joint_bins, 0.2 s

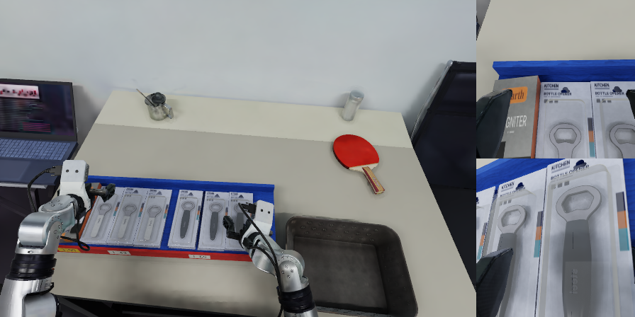R joints -37 -12 7 -6 84 55 -51, 362 -29 89, 70 39 -60, 9 -88 -46, 79. L joints -42 71 -2 15 -63 59 1, 382 338 169, 81 8 -58, 6 -100 -7, 79. Camera 23 -37 774, 63 4 -78, 9 -100 3

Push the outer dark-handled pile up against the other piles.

126 136 133 130 123 124 124 253 128 128 128 128 128 128 128 255
